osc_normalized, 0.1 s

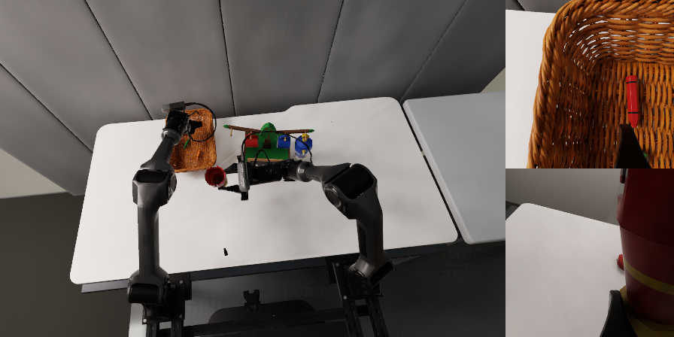R 311 98 171, 5 97 -25, 97 1 24, 43. L 597 247 72, 48 12 -87, 17 -98 -4, 29. Camera -80 21 982, 47 -3 -88, -9 -100 -1

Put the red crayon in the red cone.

[0.000, 0.000, 0.000, 0.000, 0.000, 0.000, 0.40, 0.015, 0.015, -0.021, -0.004, -0.001, 0.002, 0.45]
